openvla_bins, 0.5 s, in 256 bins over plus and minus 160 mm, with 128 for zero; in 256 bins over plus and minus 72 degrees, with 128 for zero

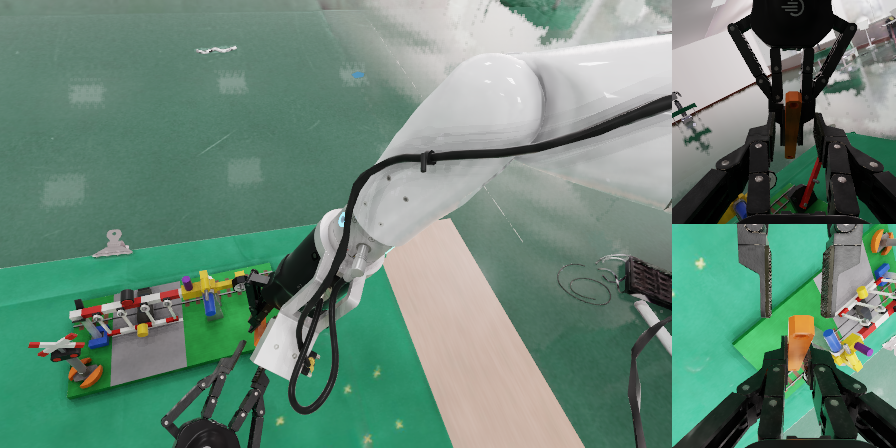R -104 142 554, -50 52 70, -83 -51 -22, 13. L -106 167 509, 37 -79 49, 83 52 22, 32. Camera 742, 9 -63 -77

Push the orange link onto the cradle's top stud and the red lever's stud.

128 128 128 128 128 128 0 132 119 133 128 128 128 84
